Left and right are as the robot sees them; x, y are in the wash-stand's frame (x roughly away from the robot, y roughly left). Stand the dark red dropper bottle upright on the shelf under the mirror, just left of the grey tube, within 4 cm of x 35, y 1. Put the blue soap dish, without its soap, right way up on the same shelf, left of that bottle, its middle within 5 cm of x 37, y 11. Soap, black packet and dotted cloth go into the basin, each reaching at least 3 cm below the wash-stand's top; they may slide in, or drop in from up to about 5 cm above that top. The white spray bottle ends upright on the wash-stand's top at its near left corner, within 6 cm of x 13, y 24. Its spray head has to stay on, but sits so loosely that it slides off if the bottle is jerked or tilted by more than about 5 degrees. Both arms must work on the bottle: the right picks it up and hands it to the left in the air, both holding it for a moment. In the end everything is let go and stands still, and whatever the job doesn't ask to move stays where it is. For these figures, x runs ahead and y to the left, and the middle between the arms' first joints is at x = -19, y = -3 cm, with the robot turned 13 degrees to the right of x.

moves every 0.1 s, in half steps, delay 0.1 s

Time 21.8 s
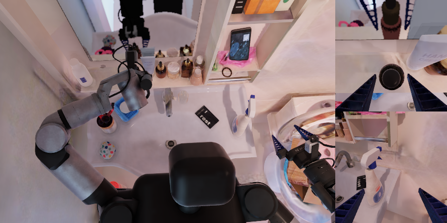C570 R615742321462526589592501540104e614695204 L466733378495578563600500507061e417672296

L504476462502510502500
L503494458499512506500
L499522454497516508500
L499540452497522510500
L497558453497522510467
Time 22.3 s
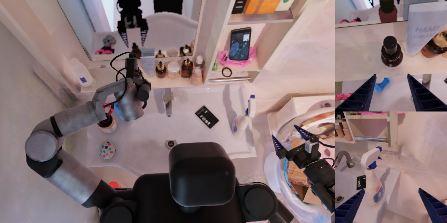C570 R615742321462526589592501540104e614695204 L466733369499578563600504496061e413671292

L496564459497522510467
L496568463497522510479
L495570467499522510500
L495572469499522510500
L497574472497520510500
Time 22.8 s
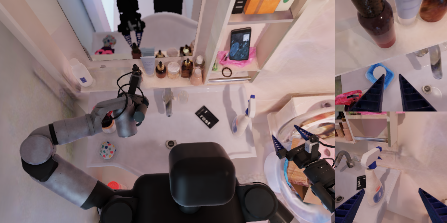C570 R615742321462526589592501540104e614695204 L465749360505578563596513477029e407675289

L495574475499522510500
L494574477499524510500
L488574479499524510500
L488572483501524508500
L482574484501526508500
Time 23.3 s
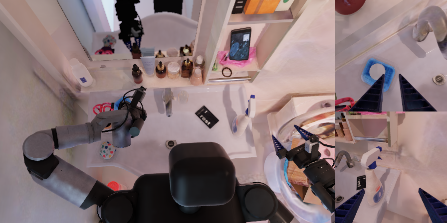C570 R615742321462526589592501540104e614695204 L464767356511578562588521457029e404682288

L478574483501528508500
L481544492499514506500
L483534494500510504500
L486534500504516504500
L482532496502510504500
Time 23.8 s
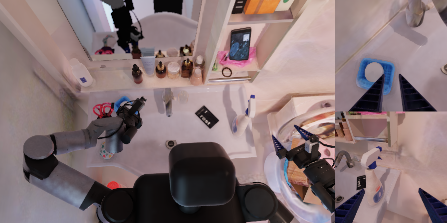C570 R615742321462526589592501540104e614695204 L460779354519577561577527442029e401687286

L486524498502508502500
L490524501502510502500
L488520499
L492516501500504502500
L494516501502506502500
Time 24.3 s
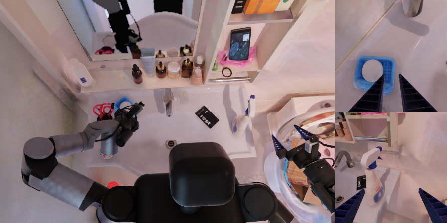C570 R615742321462526589592501540104e614695204 L458785353522577560572529437029e399690284

L492520501502506502500
L494516501500506500500
L494514501
L492512503502502502500
L494512501
